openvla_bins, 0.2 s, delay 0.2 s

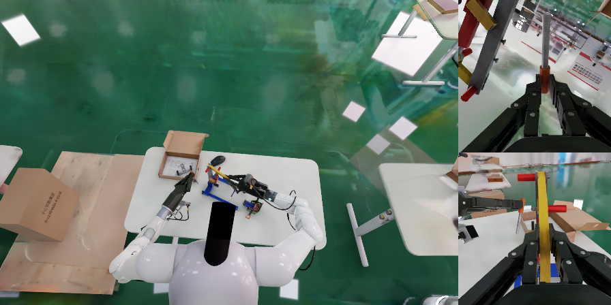R -19 140 1389, -89 -33 31, 45 -76 48, 12. L -216 129 1438, 48 -73 48, -78 -11 62, 12. Camera 1495, 1 -52 -85

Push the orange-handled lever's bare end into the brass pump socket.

128 128 128 128 128 128 9 134 121 128 117 157 98 2
